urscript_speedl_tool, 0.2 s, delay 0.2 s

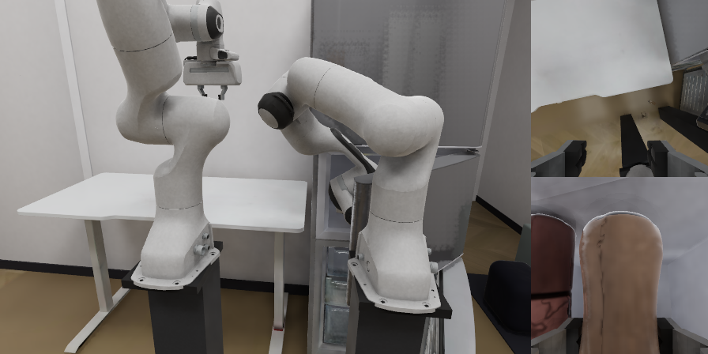R 387 455 1204, 36 16 92, -93 0 37, 55. L -175 52 1112, 0 100 0, 94 0 -35, 50. Camera 937, 0 28 96, 100 0 0

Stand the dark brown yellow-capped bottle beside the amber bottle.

speedl(in_tool([0.023, -0.001, 0.005, 0.00, 0.04, -0.04]), a=5) # right
rq_move(208) # right
speedl(in_tool([0.000, 0.000, 0.000, 0.00, 0.00, 0.00]), a=5) # left
rq_move(91) # left
